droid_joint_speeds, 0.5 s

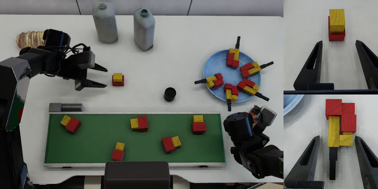R joints 20 87 -10 -15 -37 47, 222 -354 16, 59 -40 -70, -57 -82 -1, 52. L joints -14 127 -78 22 -55 67, 367 113 44, 1 -84 -54, -100 -1 0, 52. Camera 1 2 865, 35 -2 -94, 0 -100 2

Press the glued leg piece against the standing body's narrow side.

[0.00, 0.00, 0.02, -0.02, 0.00, -0.01, 1.00, 0.00, 0.00, 0.00, 0.00, 0.00, 0.00, 0.46]
